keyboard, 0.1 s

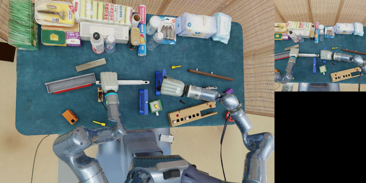R 312 827 65, 1 100 0, -100 1 0, 19, tips -16 98 113, -35 115 139, -40 78 98, -55 78 85, -68 79 71. L 32 878 82, 10 99 -1, -2 1 100, 20, tips -7 99 113, 12 116 145, 17 79 86, 33 80 75, 51 81 70. Camera 948, 20 98 4, 98 -20 0

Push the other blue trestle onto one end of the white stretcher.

R> f2 x19 L> x20
